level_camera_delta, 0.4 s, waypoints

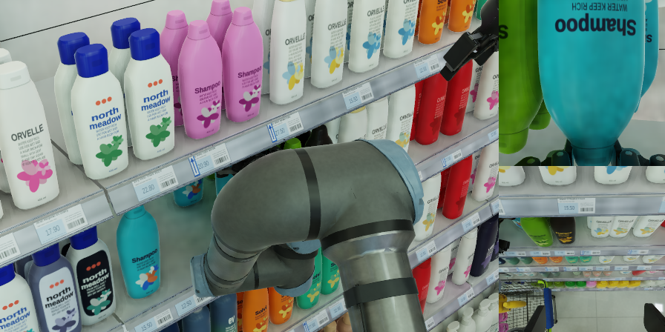R 357 531 1077, -30 88 37, 78 0 63, 87. L -35 743 1184, -42 0 91, -91 0 -42, 35. Camera 941, 0 56 83, 100 0 0

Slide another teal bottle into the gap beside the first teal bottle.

L499492500500500500466
